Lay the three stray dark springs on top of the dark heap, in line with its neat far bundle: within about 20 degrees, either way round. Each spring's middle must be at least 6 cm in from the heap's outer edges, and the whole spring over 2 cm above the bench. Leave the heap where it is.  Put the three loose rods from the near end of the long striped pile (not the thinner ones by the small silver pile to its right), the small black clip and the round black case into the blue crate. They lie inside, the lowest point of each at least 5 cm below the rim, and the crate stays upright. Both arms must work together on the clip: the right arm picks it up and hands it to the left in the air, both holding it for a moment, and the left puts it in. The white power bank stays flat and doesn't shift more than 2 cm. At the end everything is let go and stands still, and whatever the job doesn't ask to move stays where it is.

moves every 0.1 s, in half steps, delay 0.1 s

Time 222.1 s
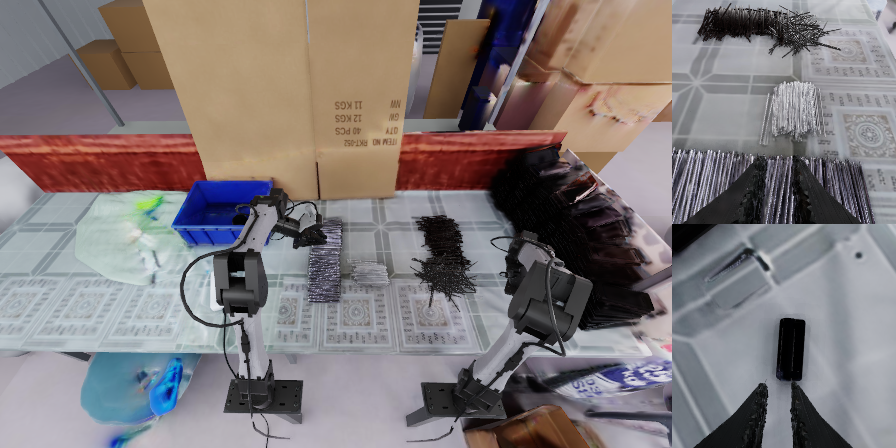C549 R650709345545587482445511417018 L490675381583556501500502400019

R516478501505502492500 L512476473495504488500
R512478503505502492500 L512480475493504490500
R510478505506500494500 L512480475493504490500
R510480503506500494500 L512480475493502490500
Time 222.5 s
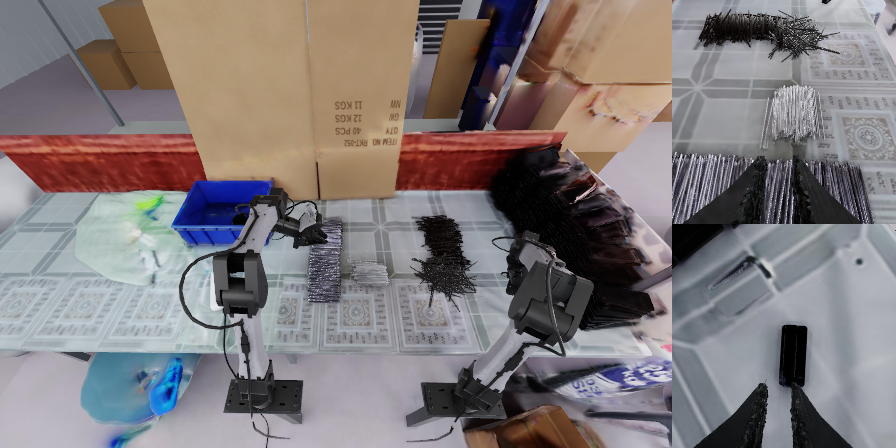C549 R651708345546587482445512417018 L490675381584555500499502400019

R508480503504500494500 L510480475493502490500
R508480503504500494500 L510480475493502490500
R508480503504500494500 L510480475493504490500
R508480503504500494500 L512480475493502490500
R508480503504500494500 L512480475493502490500
R508480503504500494500 L510480475493502490500
R508480503504500494500 L510478475493502490500
R508482503504500496500 L510478475493502490500
R506488504 L512478475493502490500
R504492504 L512478475493502490500
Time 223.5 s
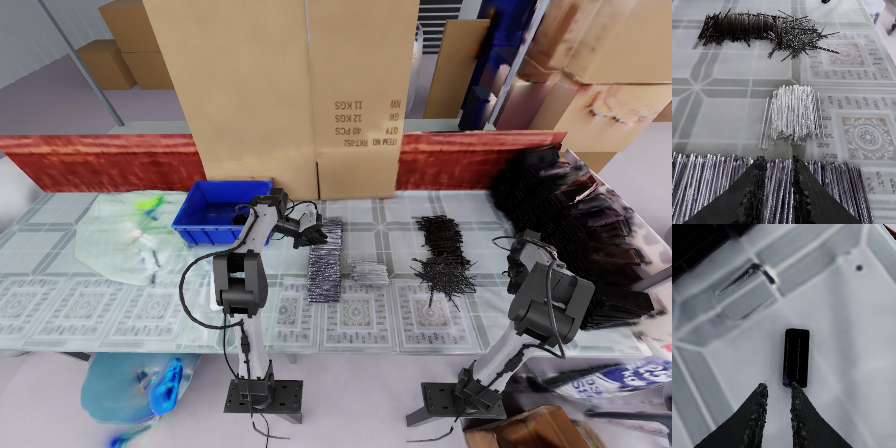C549 R652706345547586482445514418018 L490675381584555500499502400019

R504496504 L510478475493502490500
R504496504 L510478475495502490500
R506512502498502500536 L510478475493502490537
R506526500496504502536 L513478477493502490537
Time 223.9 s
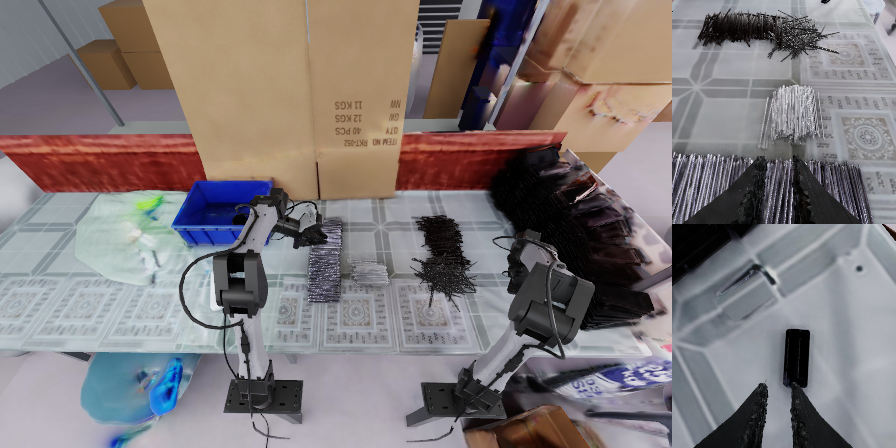C549 R652706345548586482445514418035 L490675381584555500499502400036

R508544495492506503519 L511478477495502490520
R508560493488506505500 L513478477495502490500
R505568492486506507500 L513478477495502490500
R501566490487504509500 L511478477495502490500
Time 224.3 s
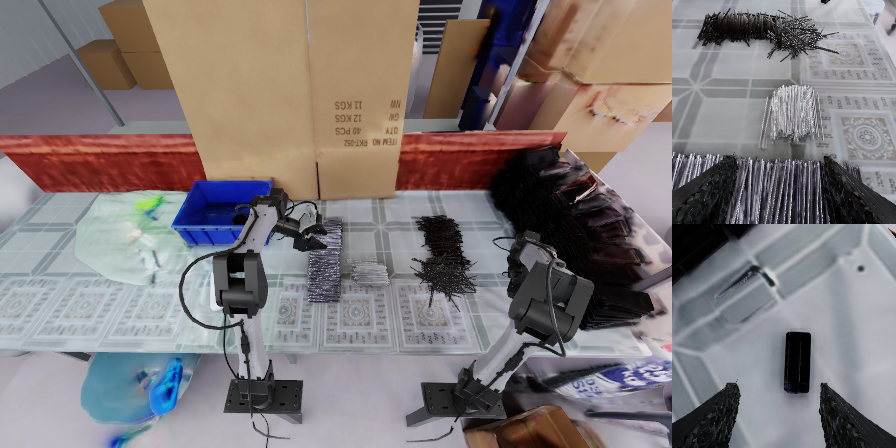C549 R652709344547586480444513418053 L490675381584555500499502400055

R499558490489504509500 L511478477495502490500
R497552490488502507500 L511478479495502490500
R495552490487502509500 L511478479495502490500
R495552488487502509500 L511478479495502490500
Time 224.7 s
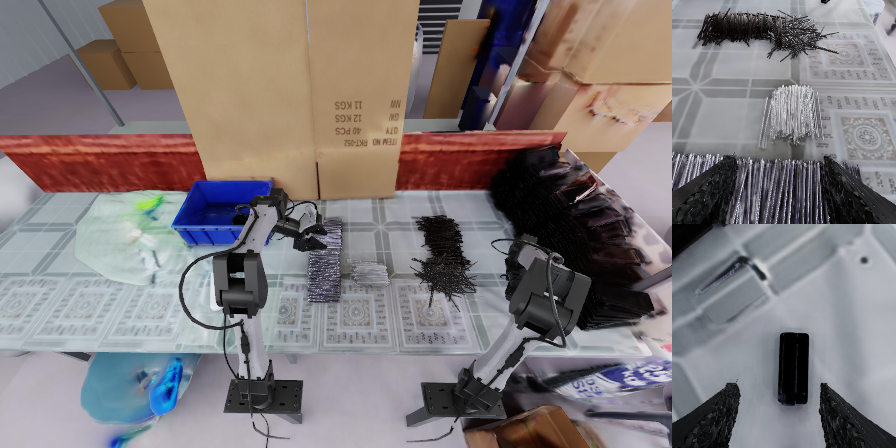C549 R653713344546586477442509419053 L490675381584555500499502400055

R493550488487502509500 L511478479495502490500
R493548488487502509500 L511478479495502490500
R495544490488502507500 L511480479495502492500
R495538490490500507500 L509486483494502494500
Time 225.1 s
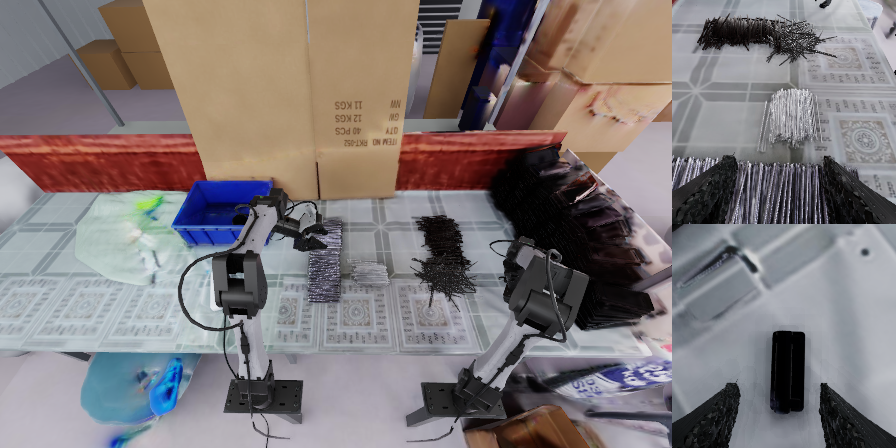C549 R652717343544586474442505419053 L491673380585553500499502400055

R495532492492500507500 L505494488494502496500
R495530492492500505500 L501500490494500498500
R495530492492500507500 L499502492494500498500
R495530490490500507500 L500502494
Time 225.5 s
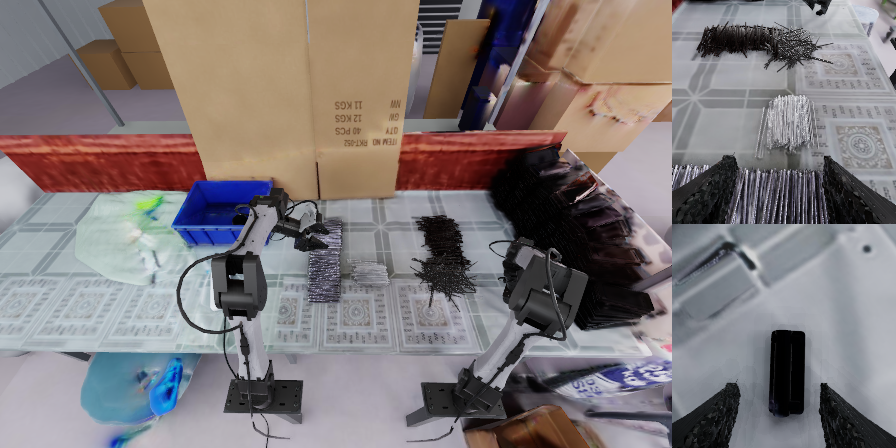C549 R652717343544586475442505419053 L492672379586551499498502400055

R495530490490500507500 L500502494
R495530490490500507500 L500502494
R495530490490500507500 L500502494
R495530490490500507500 L500502494
R495526492492500505500 L500502494
R496518494496500504500 L500502494
R494518496496500506500 L500502494
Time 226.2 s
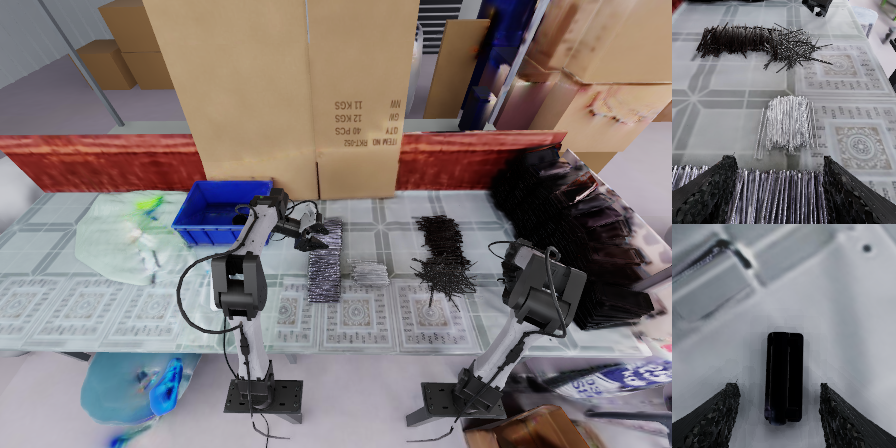C549 R653719343544586472442503419053 L492672379586551499498501400055

R494518496496500506500 L500502496
R494518496496500506500
R494518496498500506500
R492518499498500506500
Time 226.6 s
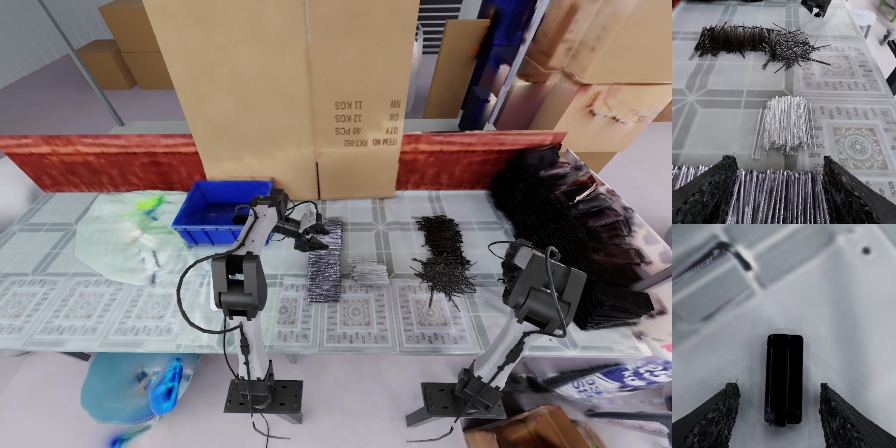C549 R653719342544585472442503419053 L492672378586551499498500400055

R492518499498500506500
R492518499498500506460
R492518499498500506460
R492516499498500506465
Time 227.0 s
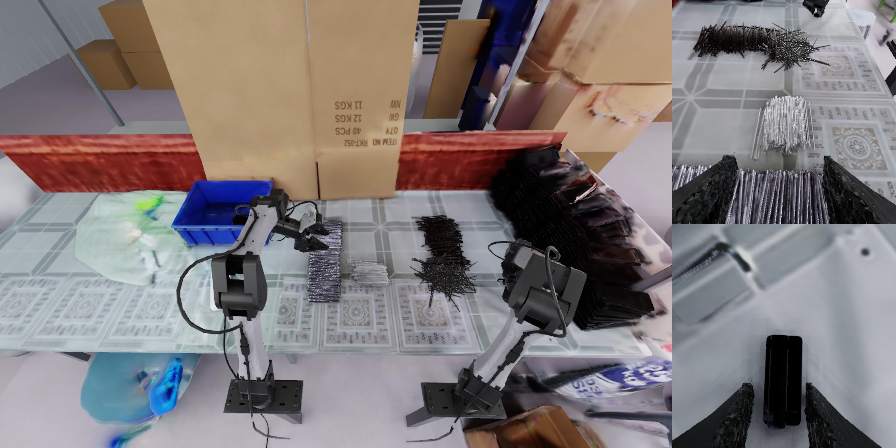C549 R653719342544585471442502419022 L492672378586551498498500400055

R492516501500500506478
R492516501500500506479
R492516501500500506479
R492516501500500506490
R492516501500500506490
R492516501500500506490
R492516501500500506490
R492516501500500506490
R492516501500500506490
R492516501500500506490
R492516501500500506490
R484492505498484504490
R475468510498468502490
